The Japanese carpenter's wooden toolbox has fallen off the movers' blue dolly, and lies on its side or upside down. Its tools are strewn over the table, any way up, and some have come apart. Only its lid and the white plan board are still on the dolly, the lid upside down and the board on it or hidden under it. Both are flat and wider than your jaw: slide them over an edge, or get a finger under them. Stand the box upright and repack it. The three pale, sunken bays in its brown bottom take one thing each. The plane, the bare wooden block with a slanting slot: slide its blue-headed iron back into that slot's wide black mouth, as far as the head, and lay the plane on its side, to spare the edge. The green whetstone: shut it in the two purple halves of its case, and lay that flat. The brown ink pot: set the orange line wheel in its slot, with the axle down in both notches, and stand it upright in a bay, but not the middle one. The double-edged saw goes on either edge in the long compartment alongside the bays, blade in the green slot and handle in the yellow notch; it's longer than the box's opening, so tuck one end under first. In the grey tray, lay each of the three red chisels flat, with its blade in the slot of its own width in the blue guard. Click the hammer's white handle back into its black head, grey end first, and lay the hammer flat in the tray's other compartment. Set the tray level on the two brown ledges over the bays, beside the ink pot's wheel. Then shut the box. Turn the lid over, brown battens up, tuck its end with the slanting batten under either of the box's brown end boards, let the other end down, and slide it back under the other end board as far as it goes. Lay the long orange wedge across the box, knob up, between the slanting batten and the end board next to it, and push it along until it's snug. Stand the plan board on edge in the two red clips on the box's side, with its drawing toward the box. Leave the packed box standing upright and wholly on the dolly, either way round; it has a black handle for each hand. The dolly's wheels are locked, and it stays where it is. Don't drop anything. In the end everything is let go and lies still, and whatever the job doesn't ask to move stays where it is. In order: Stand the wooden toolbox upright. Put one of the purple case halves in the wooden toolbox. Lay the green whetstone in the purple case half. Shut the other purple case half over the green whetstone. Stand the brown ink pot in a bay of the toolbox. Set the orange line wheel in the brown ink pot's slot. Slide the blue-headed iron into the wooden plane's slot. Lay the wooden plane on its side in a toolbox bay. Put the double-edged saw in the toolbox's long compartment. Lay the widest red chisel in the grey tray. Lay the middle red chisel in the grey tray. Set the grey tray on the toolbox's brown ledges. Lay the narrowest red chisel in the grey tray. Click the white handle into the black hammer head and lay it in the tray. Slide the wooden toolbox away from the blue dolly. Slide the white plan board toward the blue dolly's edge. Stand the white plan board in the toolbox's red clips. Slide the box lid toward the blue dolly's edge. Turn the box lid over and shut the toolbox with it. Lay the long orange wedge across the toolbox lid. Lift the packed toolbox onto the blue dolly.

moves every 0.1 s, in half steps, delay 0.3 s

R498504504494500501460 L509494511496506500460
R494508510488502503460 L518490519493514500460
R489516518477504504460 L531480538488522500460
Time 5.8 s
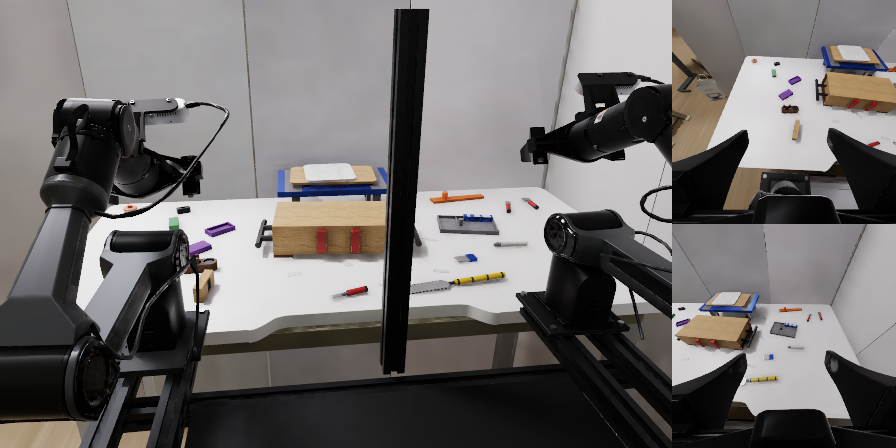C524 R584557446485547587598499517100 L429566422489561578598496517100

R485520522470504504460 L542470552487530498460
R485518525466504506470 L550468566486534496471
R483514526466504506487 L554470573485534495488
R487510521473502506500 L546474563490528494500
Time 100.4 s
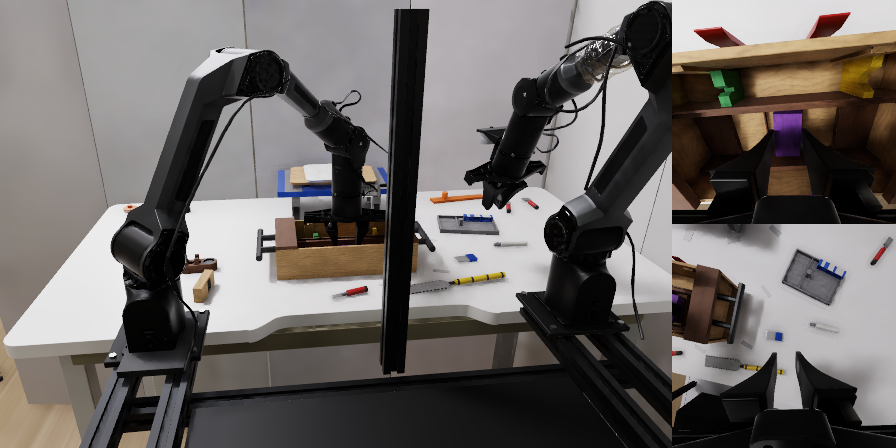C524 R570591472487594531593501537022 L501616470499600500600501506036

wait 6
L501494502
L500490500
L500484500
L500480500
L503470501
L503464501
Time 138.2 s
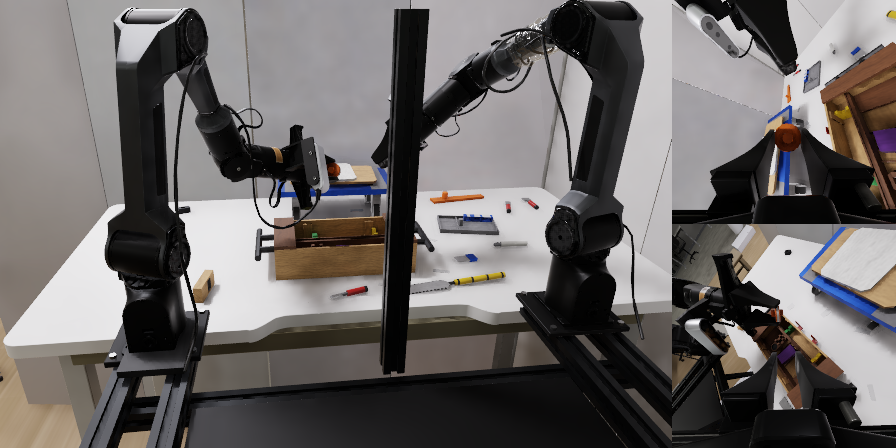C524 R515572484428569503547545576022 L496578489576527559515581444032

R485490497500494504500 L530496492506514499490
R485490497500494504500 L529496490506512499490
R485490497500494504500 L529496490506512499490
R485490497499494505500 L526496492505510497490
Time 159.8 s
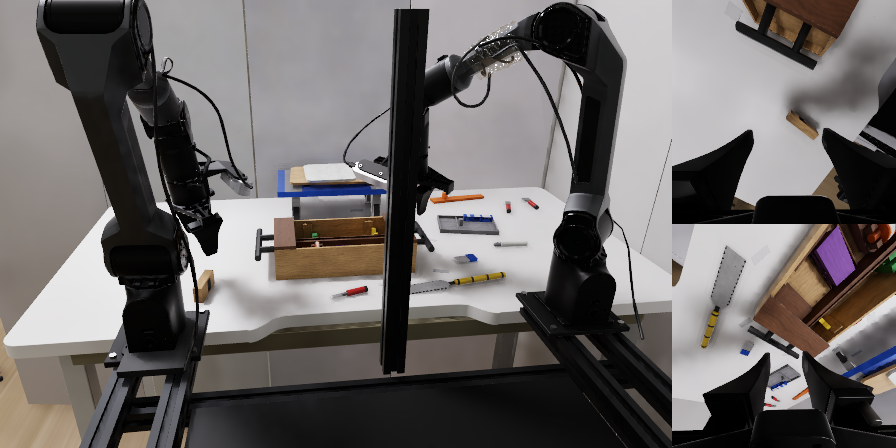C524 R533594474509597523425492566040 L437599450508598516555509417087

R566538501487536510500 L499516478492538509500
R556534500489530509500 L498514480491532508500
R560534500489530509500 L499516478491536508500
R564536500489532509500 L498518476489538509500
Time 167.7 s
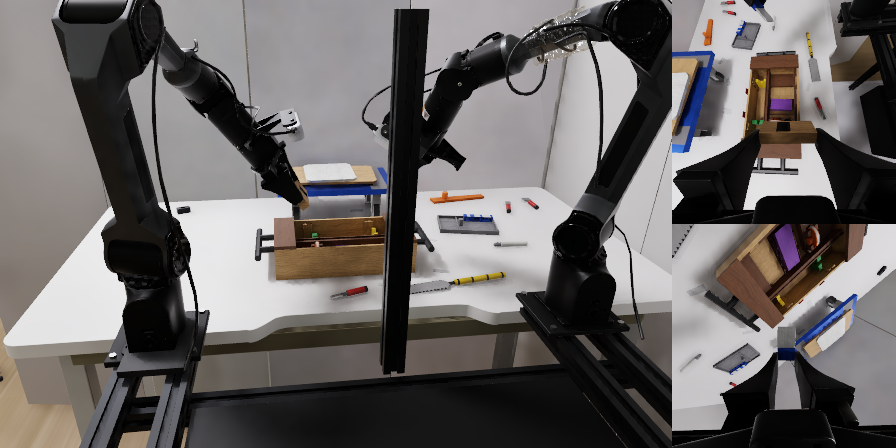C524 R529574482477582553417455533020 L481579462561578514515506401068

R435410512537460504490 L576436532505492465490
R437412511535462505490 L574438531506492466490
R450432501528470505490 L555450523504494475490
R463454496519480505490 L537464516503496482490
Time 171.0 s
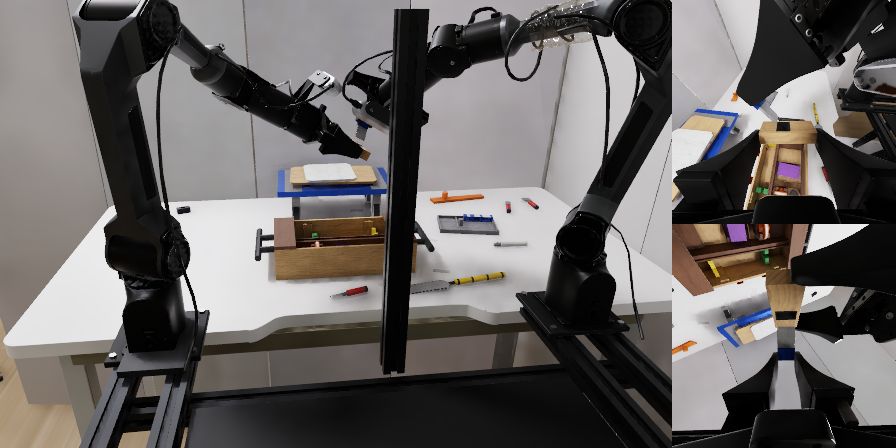C524 R508553482450560562415451479020 L505561472584549523526501403068

R498512504
R499514503
R498514504
R498514504
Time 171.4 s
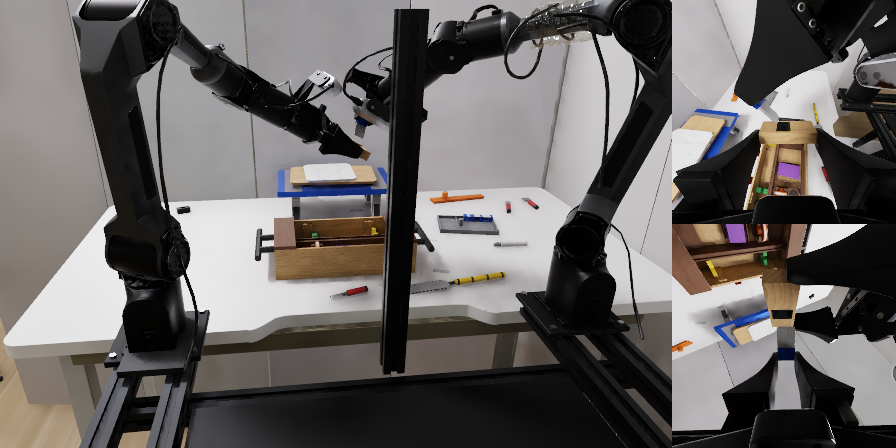C524 R508552482448561560416451477020 L505561472584549523526501403068

R499514503
R499510503
R501506502
hold
hold
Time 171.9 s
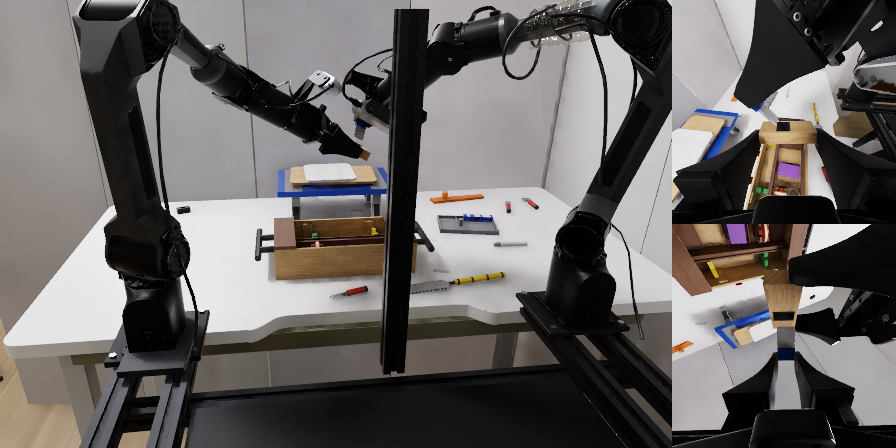C524 R507553482449561560416451477020 L505561472584549523526501403068

hold
R497506495499498498490
R495510491496496498490
R494510490496496498490
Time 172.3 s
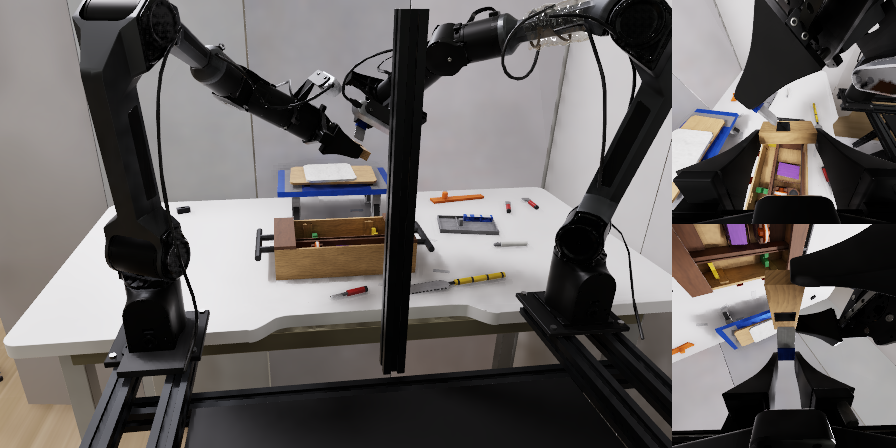C524 R507553482449562560415451478020 L505561472584549523526501403068

R496510489
R496510486
R498512485
R499516482
R499514487
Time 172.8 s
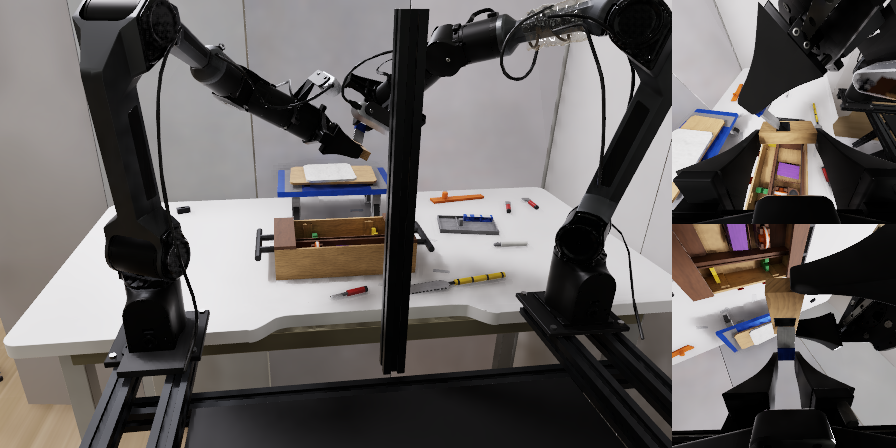C524 R507554481449563558416451478020 L505561472584549523526501403068

R500518484
R500522479
R500522479
R498524476
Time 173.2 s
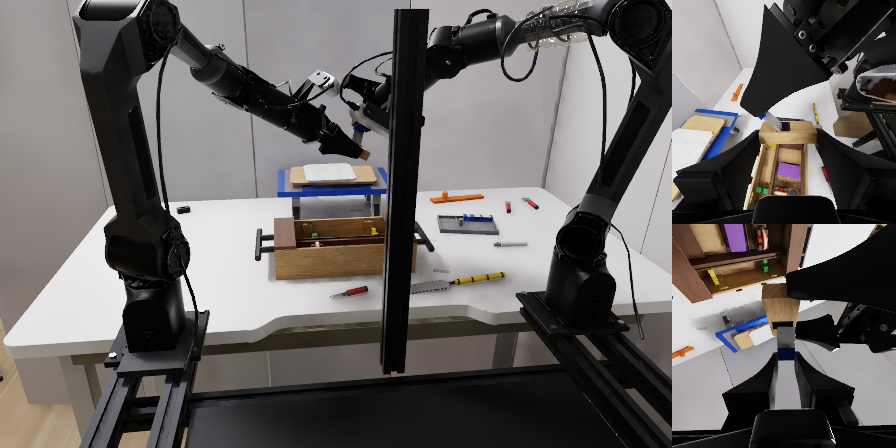C524 R506554481449562559416451478020 L505562472584549523526501403068

R497526474 L501496502
R498526476 L501496502
R500500500500500500490 L502496503
R500500500 L502496503
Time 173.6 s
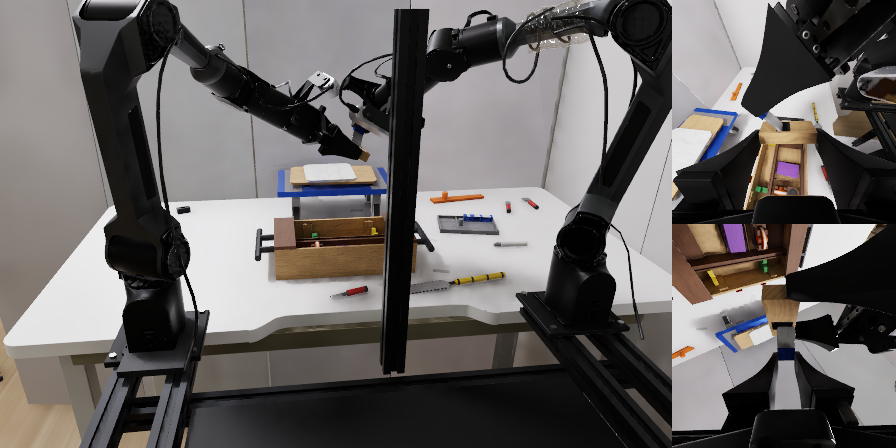C524 R506555480449561560416451478020 L504562472584550523526501403068

L502496503
R500504496
R504504502
R506502506
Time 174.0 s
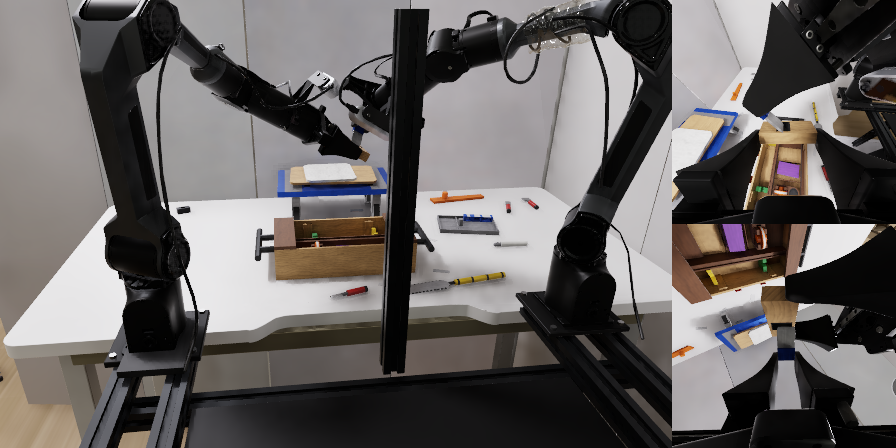C524 R506555480448561560416451478020 L504562472584550523526501403068

R506502510496498498490
R509500511
R510500513495498496490
R508500509497498495490 L500506496
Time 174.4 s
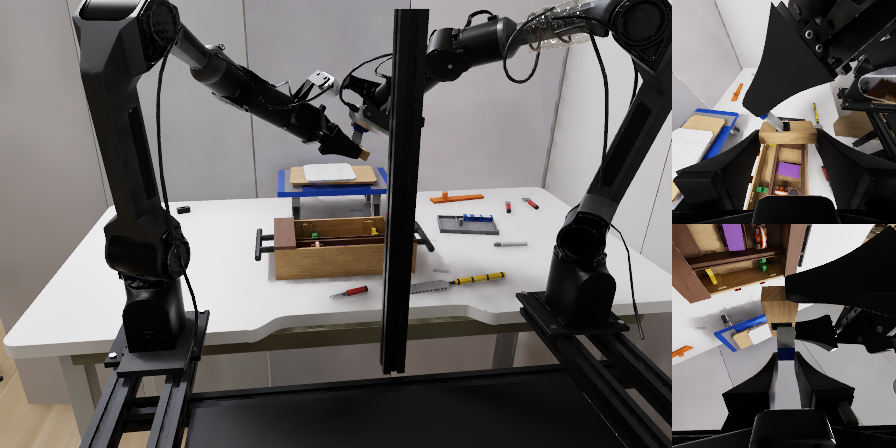C524 R506554480448561560416450478020 L504561472584549523526501404068

R506502506 L499508494
R505500504 L497508495
R504500502 L498508497
R504500502 L498508497
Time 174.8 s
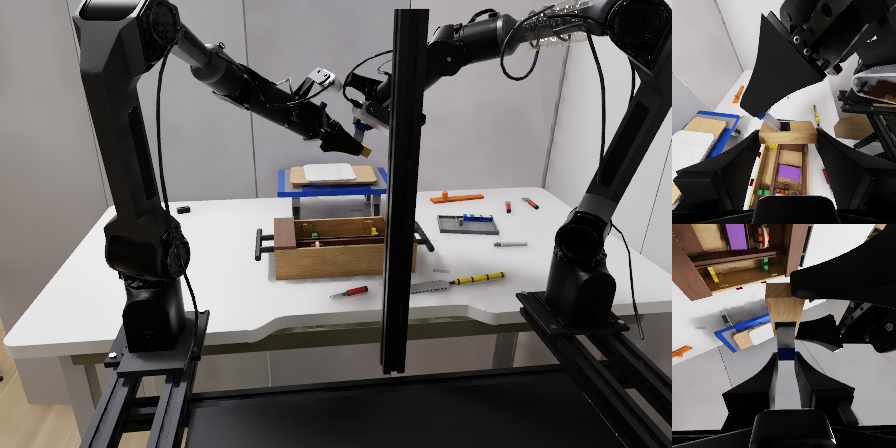C524 R507554482447563558416451477020 L505560473584548524526501404068

R505500501 L498508497
R505500501 L498508497
R504500502 L498506497
L499504498
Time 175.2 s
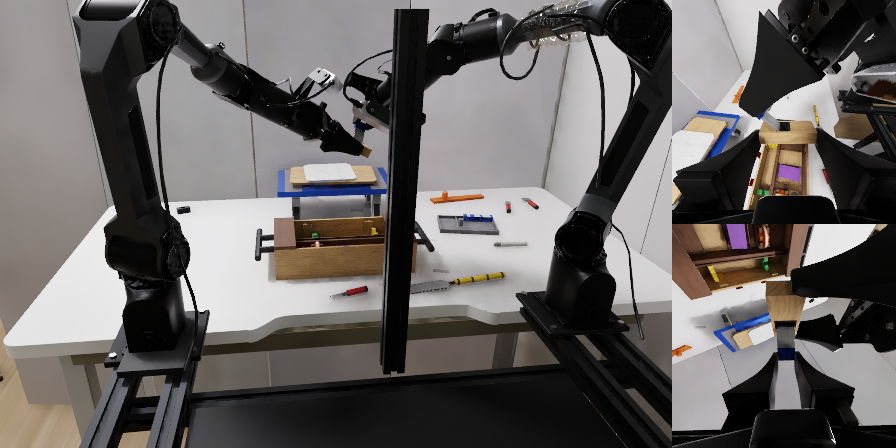C524 R507554482448563558416451477020 L505560473584548524526501404068

hold
hold
hold
hold
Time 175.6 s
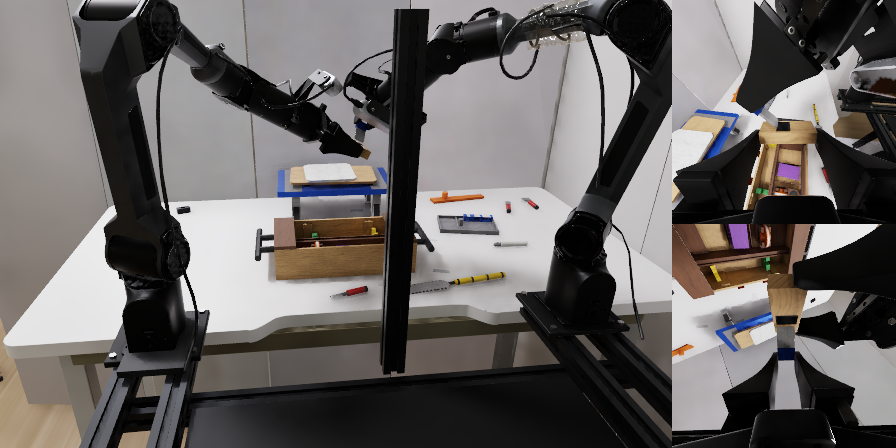C524 R507554482448563558415452477020 L505561472584549523526501403068

hold
hold
hold
hold
R499498498
R498496497498502501490
R498498497
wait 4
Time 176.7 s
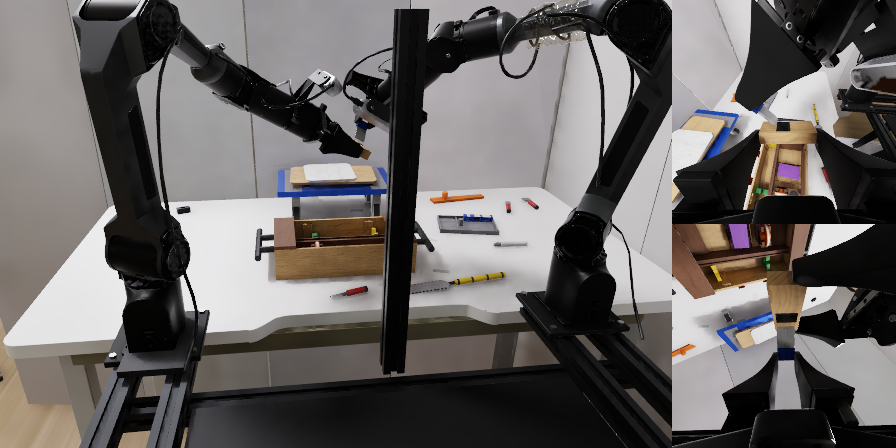C524 R508554483449564558415451479020 L505561472584549523526501403068

hold
hold
hold
hold
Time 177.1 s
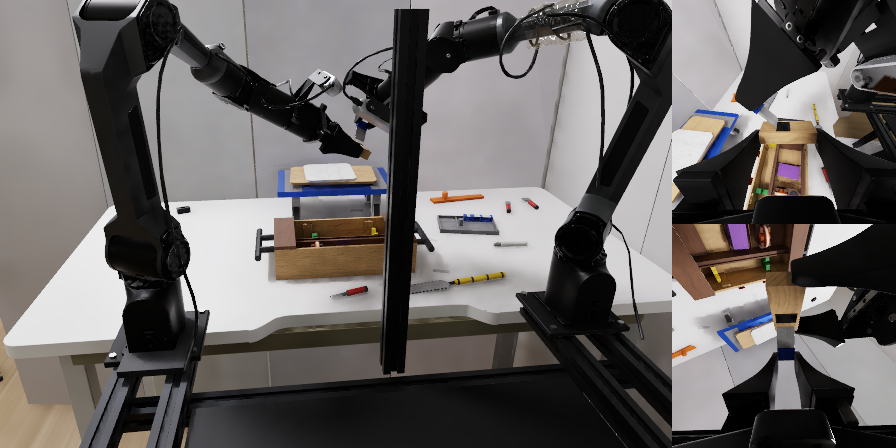C524 R508554482449564558415451479020 L505561472584549523526501403068

hold
R500504496
R499506494
R498510489
R499516487
R501518486
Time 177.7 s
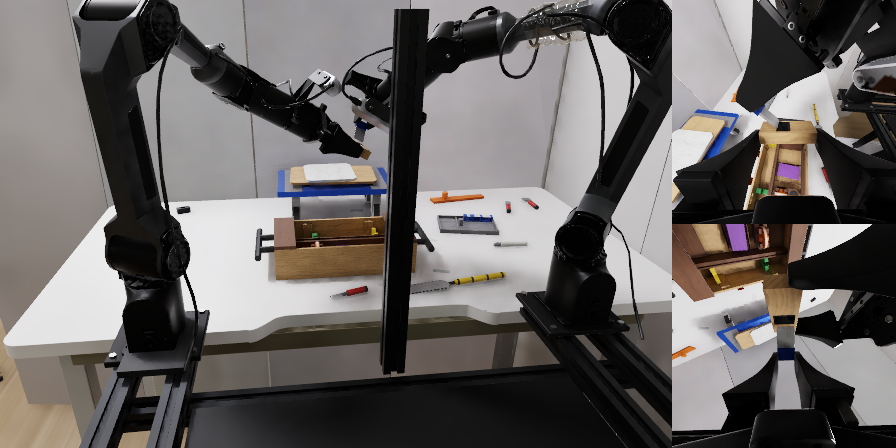C524 R507553482449563558416450480020 L505561472584549523526501403068

R501518486
R498518485
R499518482 L499496503
R498520480 L500494504
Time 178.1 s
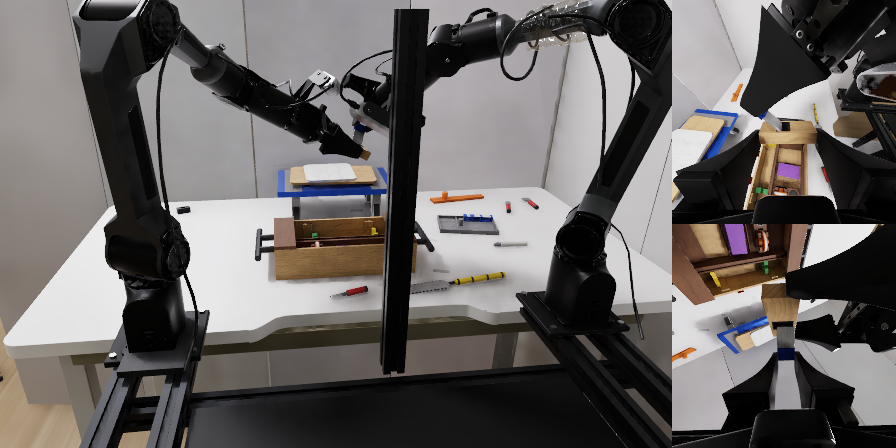C524 R507555480449563558415451480020 L505562472584549523526501403068

R497522479 L500492504
R496524477 L502492503
R495526475 L502492503
R496526477496494498490 L502492503
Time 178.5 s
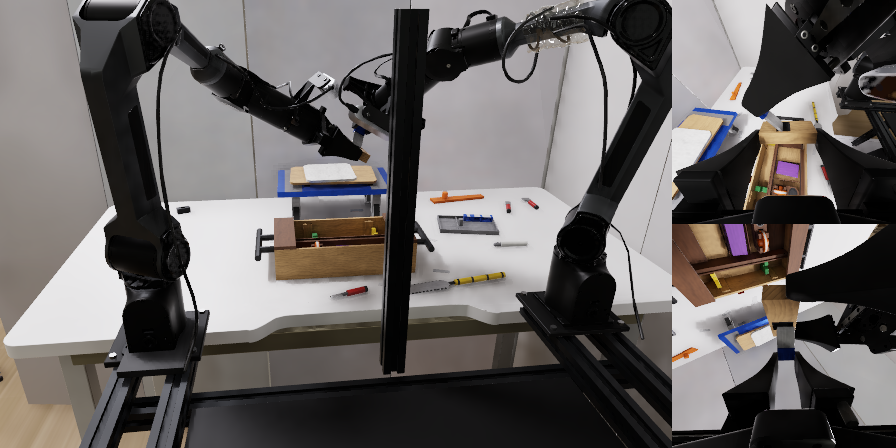C524 R507555480450563560415451480020 L504562471583550522525501403068

R497526479496494498490 L502492503
R495526480496494498490 L502492503
R496526481496494498490 L502492503
R496526481495496496490 L502492503
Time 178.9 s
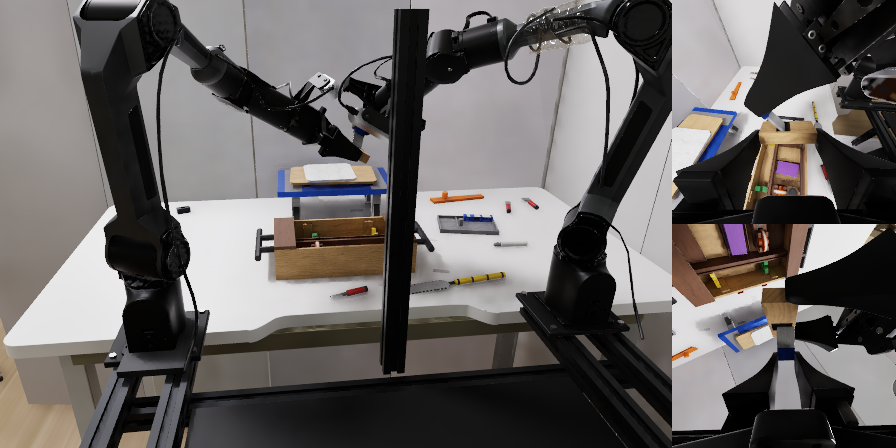C524 R507555479450561561415451480020 L504563471583550522525501403068

R495526480495494496490 L502492503
R496526481495494496490 L501494502
R500500500500500500490 L501494502
L501494502
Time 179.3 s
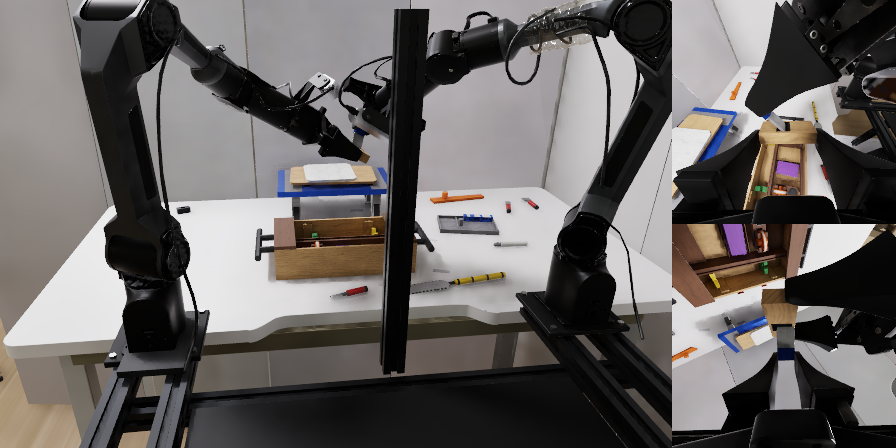C524 R507555479449561561416450480020 L504563471583550522525501403068

R499504498 L501494502
R499508494
R500508500495498499490
R503506505495496499490
R503506510495496496490 L501502497
R501508506496496498490 L500506496
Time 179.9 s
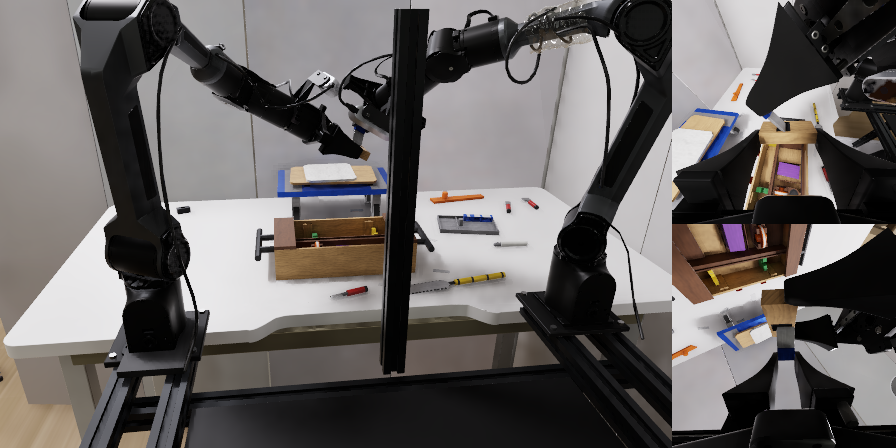C524 R507554479450561562416450480020 L505562472584549523526501403068

R503508510496496498490 L499506494
R505506513495498496490 L499508494
R504504514495496496490 L497508495
R503500510 L498510497
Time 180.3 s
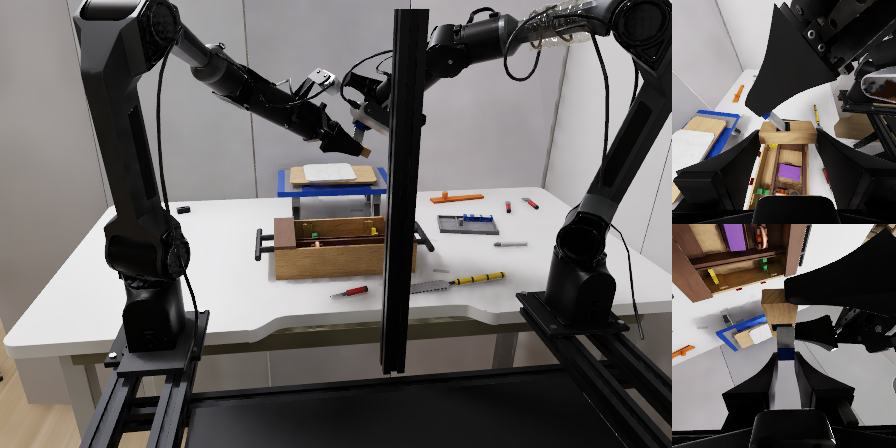C524 R507554480449562560416450479020 L505561473584549524527501404068

R504500507 L496510498
R503500505 L496510498
R503502505 L498510497
R503502505 L498510497
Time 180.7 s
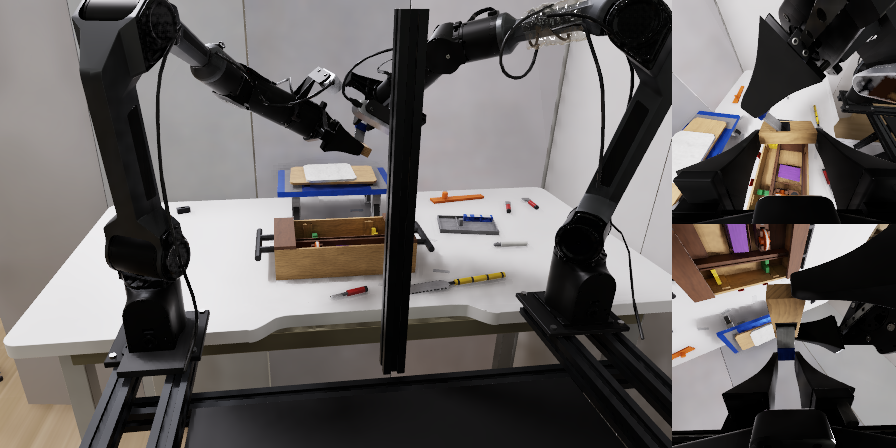C524 R507554482449564557415451479020 L505560472584548524527502404068

R502500503 L496508498
R502500503 L497506499
L499504498
hold
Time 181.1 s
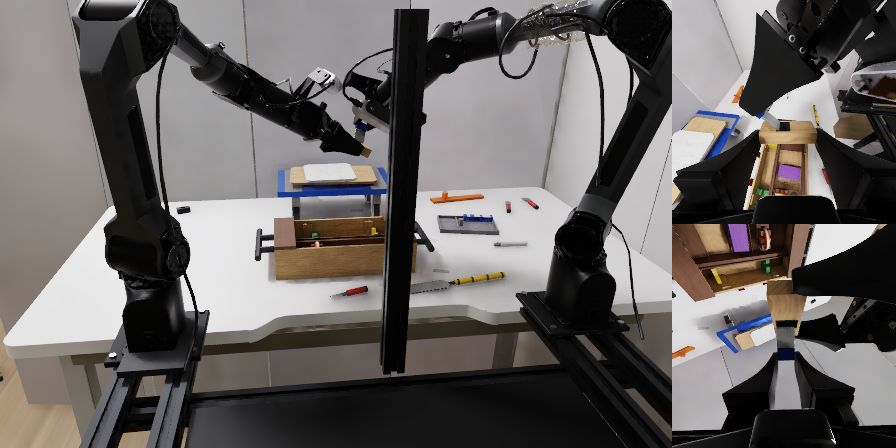C524 R507554482449564557415451479020 L505560472584549524526501404068

hold
hold
hold
hold
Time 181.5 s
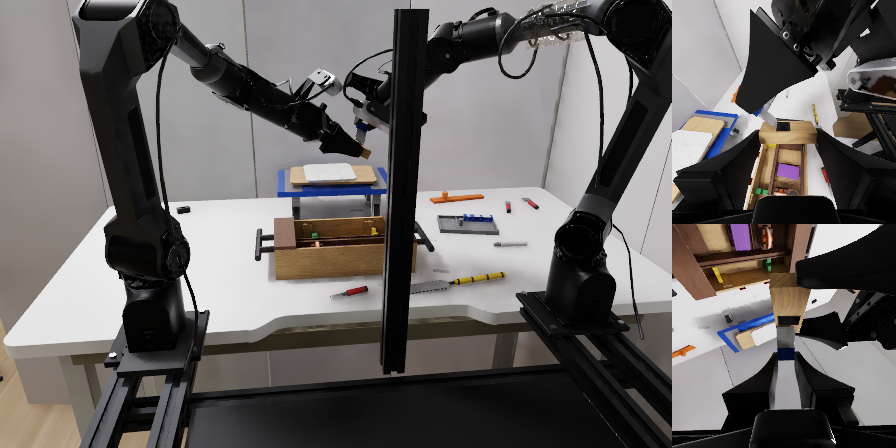C524 R508554482449564557415452478020 L505561472584549523526501403068

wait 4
R501494497501502502490
R499488494504502502490
R498490492503504505490
R499492491505502504490
R500494493
R501496495
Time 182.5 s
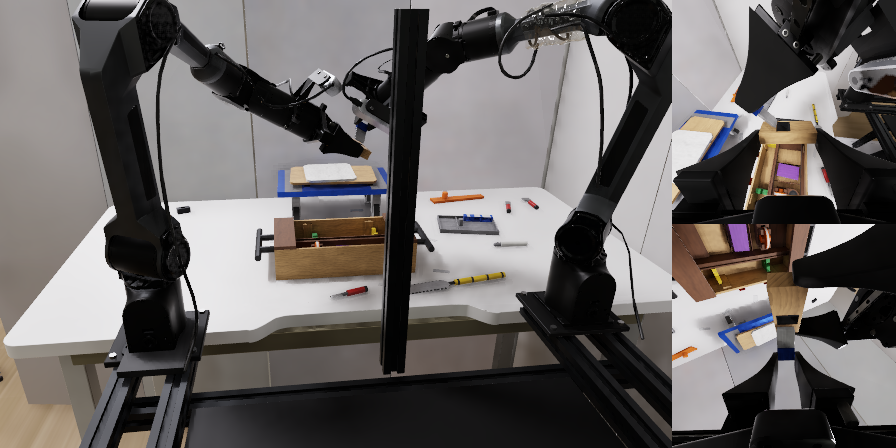C524 R508554482449564557415451480020 L505561472584549523526501403068

R501498495
R501498495
R501498495
R501498495
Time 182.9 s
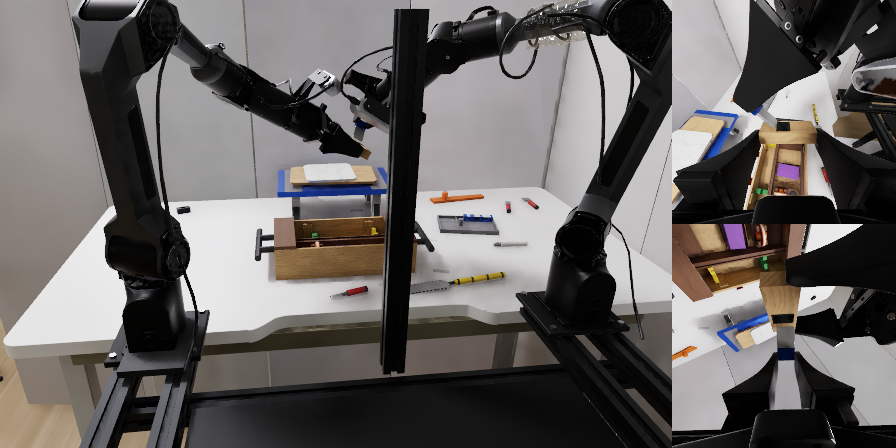C524 R507553482449563559416450481020 L505561472584549523526501403068

hold
hold
hold
hold
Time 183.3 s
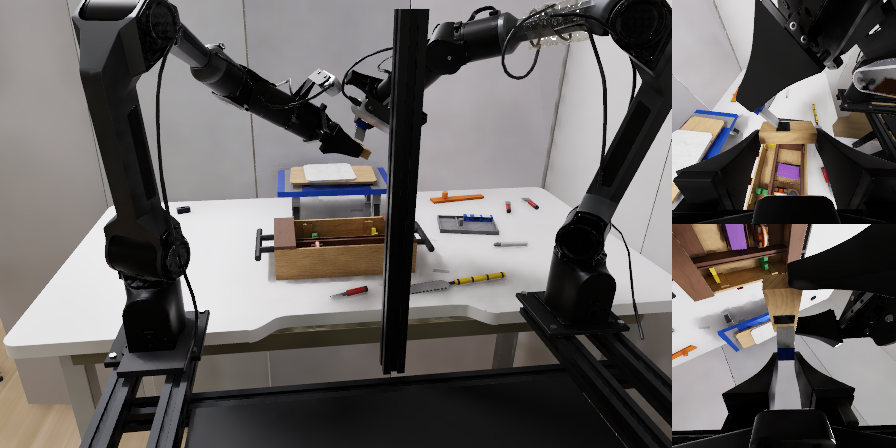C524 R508553482449563559416450480020 L505561472584549523526501403068

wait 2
R502506499499500498490
R502512499496500498490
R499514494
R497514490
R496512489
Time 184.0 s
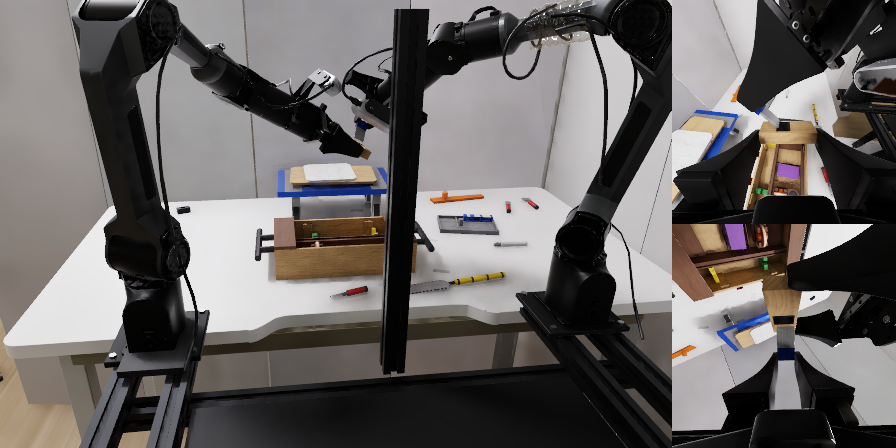C524 R508553481449562559416450480020 L505561472584549523526501403068

R497512490
R498512489
R497514488
R497514488
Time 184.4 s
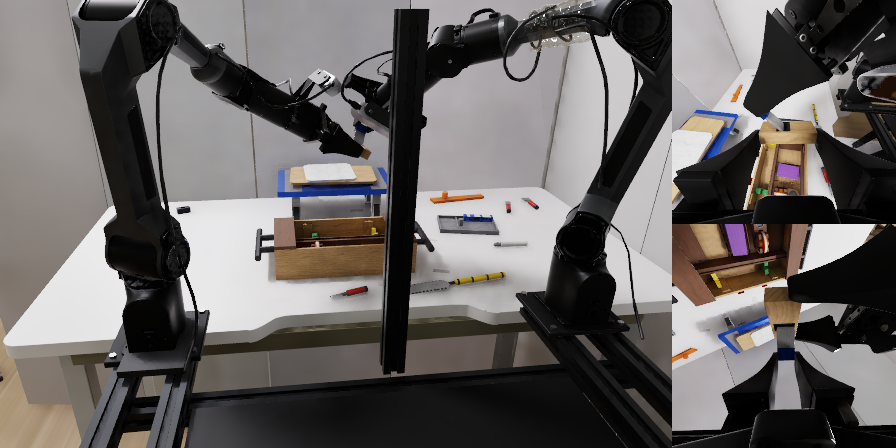C524 R507555480449563558416450480020 L505561472584549523526501403068

R497512488
R496512486
R496512486
R497512488
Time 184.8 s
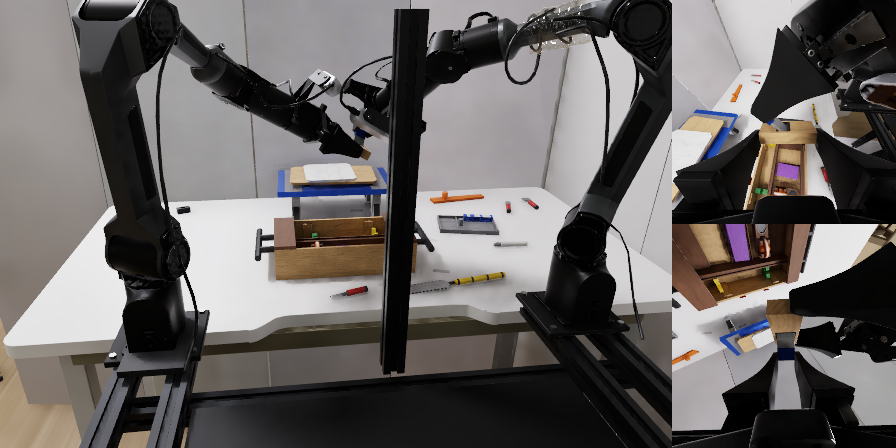C524 R507557478449563558415451480020 L505561472584549523526501403068

R499508494
R499506494
R497506495
R497506495
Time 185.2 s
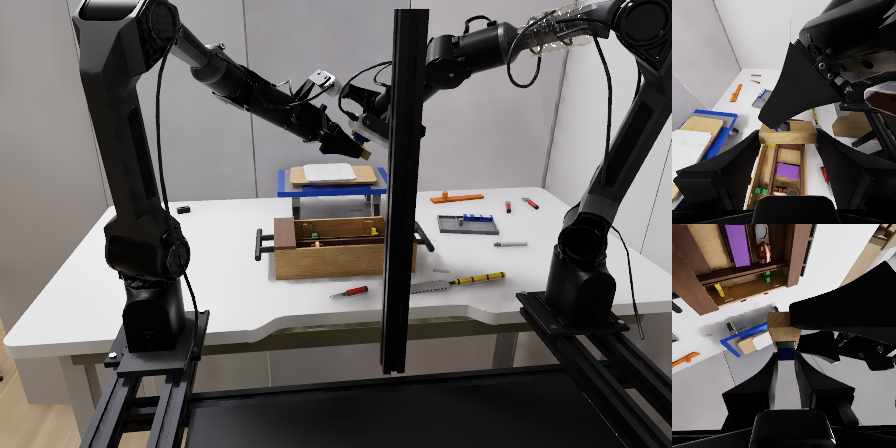C524 R506558476449563559415451480020 L505561471584549523526501403068

R497506495
R497506495
R498506497
R498506497
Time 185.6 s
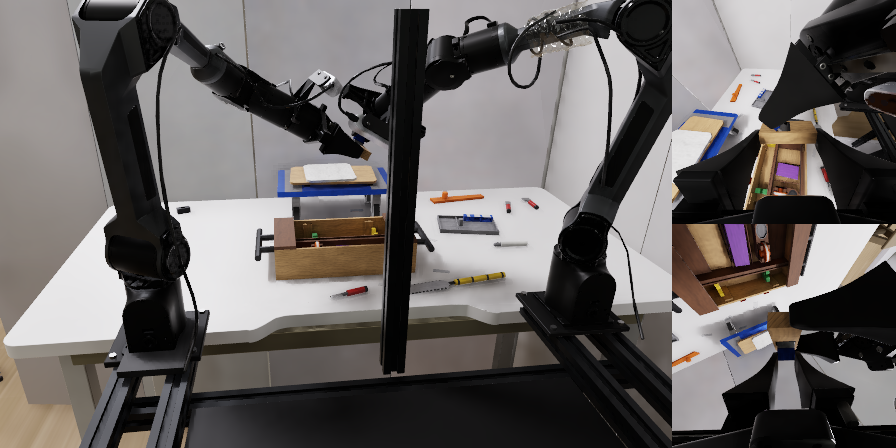C524 R506558476449563559415451480020 L505561471584549523525501403068

R498504497
R498504497
R498504497
R499504498
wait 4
R501500502500498500514
R503498505500498500512
R503498505500500500509
R506494510
R504492511
R505494513
R508490507
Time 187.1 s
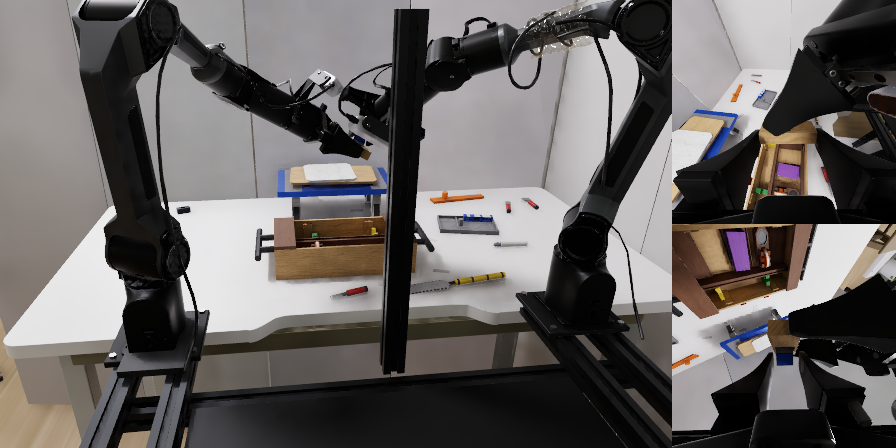C524 R506559475449564558416450479031 L505561472584549523526501403068

R510486501500502500500
R516480495
R521476492
R520474495
R520476498
R520478498
R521478497
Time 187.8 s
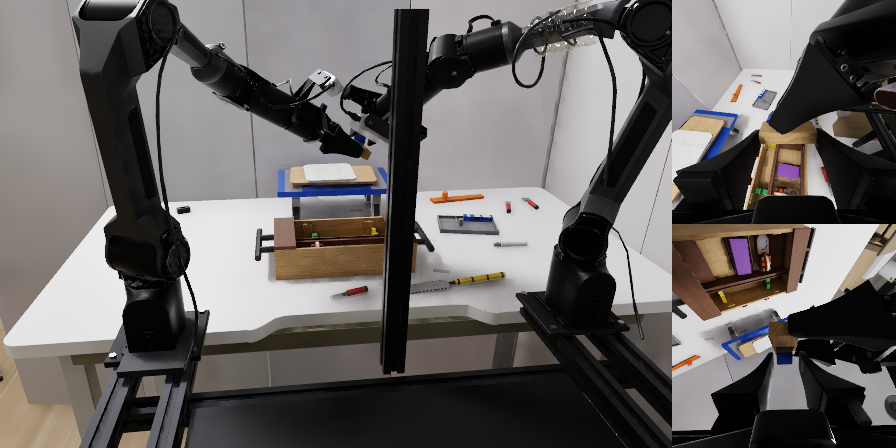C524 R507558473448564556416450480031 L505561472584549523526501403068

R521478497
R522478499
R522480499
R517484502
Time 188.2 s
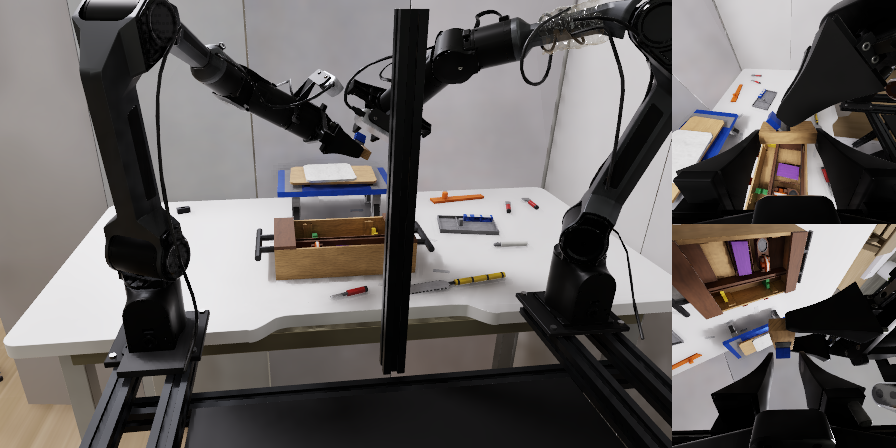C524 R508556471448564557416450479031 L505561472584549523526501403068

R514488504
R513490506
R513490506
R512488509
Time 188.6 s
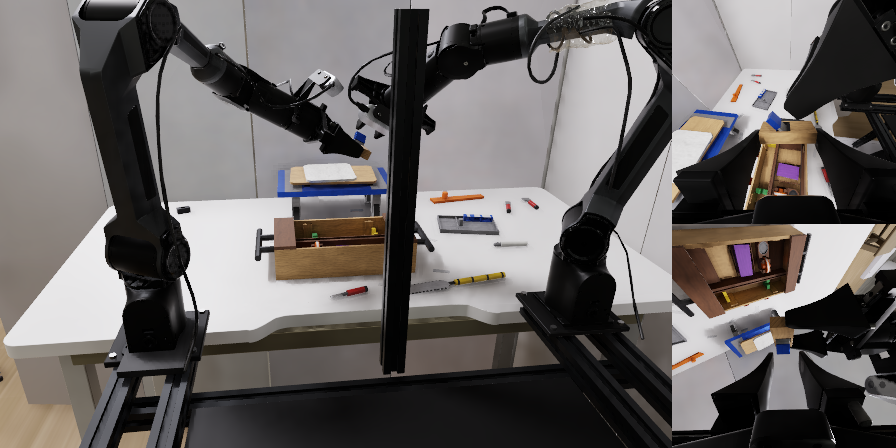C524 R509554470448564556416450480031 L505561472584549523526501403068

R512490509
R511492507
R506492506
R503494505
R502496503
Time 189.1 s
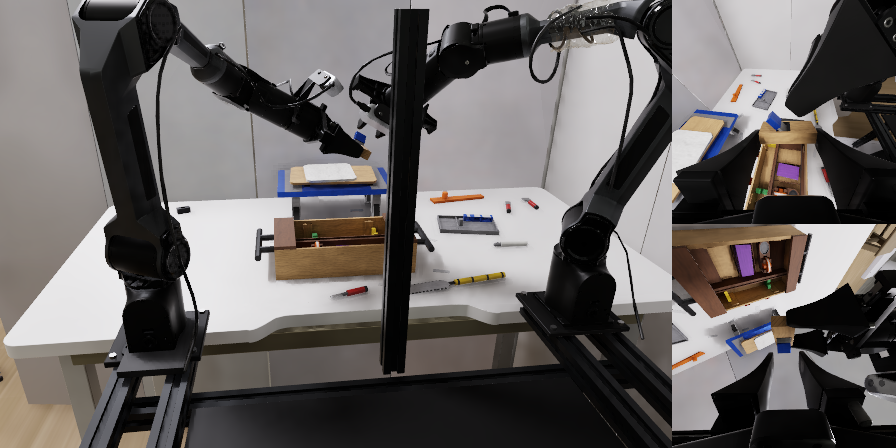C524 R510554470448564557416450480031 L505561472584549523526501403068

R499496503
R499496503
R498496501
hold
